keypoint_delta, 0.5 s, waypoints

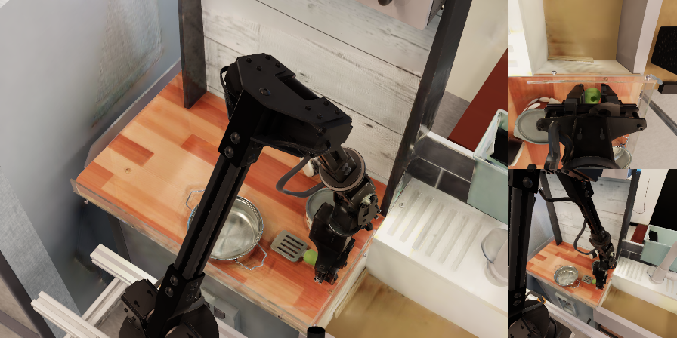R 98 882 450, -9 99 -8, -52 -12 -85, 22. Camera 903, 0 83 56, 100 0 0

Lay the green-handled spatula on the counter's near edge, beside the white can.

R499503500506502509493499490
